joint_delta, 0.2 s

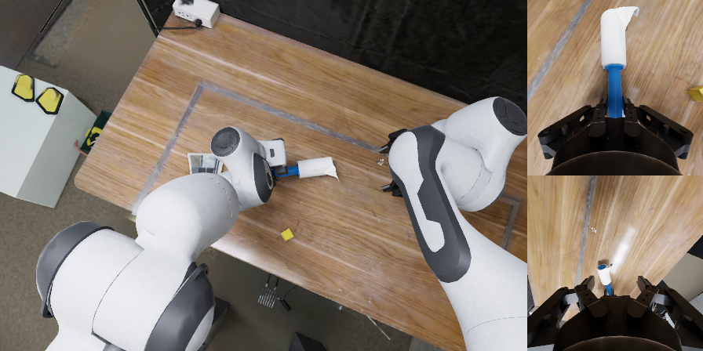R joints 7 23 3 -98 15 117 28, 625 -86 229, -10 24 -97, -94 -34 1, 85. L joints 1 28 -8 -127 -45 162 53, 569 171 34, 17 -30 -94, -88 -47 -1, 28. Camera 311 103 1036, 23 9 -97, 38 -93 0

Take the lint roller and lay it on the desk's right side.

L494500502500506497491472
